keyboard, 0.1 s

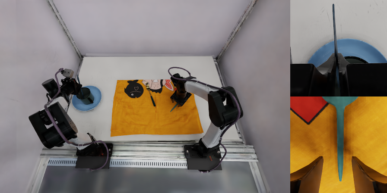R 211 821 411, 17 97 17, 73 0 -69, 41. L -418 719 490, 20 39 90, 98 -2 -21, 4. Camera 850, 0 87 49, 100 0 0

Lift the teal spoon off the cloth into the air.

R> d1 x1 L> x4
